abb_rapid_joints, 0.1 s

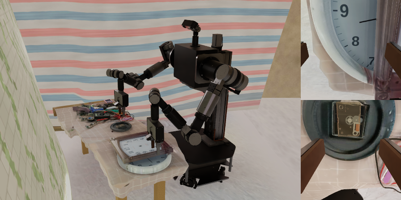R joints 158 -103 -120 -54 27 119 26, 522 -86 105, 0 0 -100, 20 -98 0, 51. L joints -119 -87 104 -111 -13 139 -20, 476 479 113, -2 2 -100, 0 -100 -2, 74. Camera 938 1682 869, -32 -88 -34, -94 34 0
T_ROB_R: MoveAbsJ [158.5,-103.5,-120.3,-54.3,26.7,118.7,25.9], vmax, fine, tool0;
T_ROB_R: g_MoveTo 50.9;
T_ROB_L: MoveAbsJ [-119.4,-86.9,104.0,-110.9,-13.2,139.3,-20.2], vmax, fine, tool0;
T_ROB_L: g_MoveTo 74.0;

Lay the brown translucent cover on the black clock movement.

Stop;
